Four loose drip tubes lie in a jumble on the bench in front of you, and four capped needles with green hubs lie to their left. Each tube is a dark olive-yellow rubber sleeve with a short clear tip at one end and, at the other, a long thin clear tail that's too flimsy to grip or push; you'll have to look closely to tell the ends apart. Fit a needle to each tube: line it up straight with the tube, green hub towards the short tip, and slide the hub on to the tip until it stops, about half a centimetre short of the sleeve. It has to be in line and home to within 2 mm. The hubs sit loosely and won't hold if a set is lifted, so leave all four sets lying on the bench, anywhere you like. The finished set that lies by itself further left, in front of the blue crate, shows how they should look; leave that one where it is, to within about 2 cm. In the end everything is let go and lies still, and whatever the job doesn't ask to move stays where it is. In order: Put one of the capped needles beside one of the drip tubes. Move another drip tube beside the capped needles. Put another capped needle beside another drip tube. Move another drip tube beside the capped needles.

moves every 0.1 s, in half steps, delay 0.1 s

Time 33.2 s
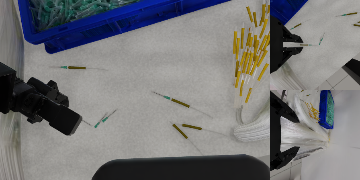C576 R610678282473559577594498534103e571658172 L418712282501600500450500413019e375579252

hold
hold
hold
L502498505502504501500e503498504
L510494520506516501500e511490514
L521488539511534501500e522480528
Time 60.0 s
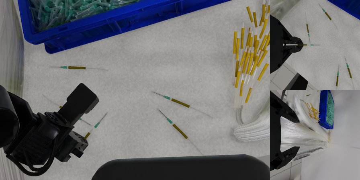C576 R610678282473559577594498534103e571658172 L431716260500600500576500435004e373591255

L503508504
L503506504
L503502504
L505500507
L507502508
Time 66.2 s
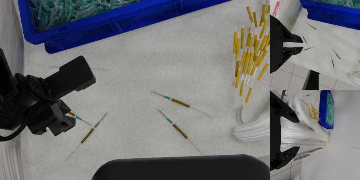C576 R610678282473559577594498534103e571658172 L431690273500600500549500413019e391554255

done
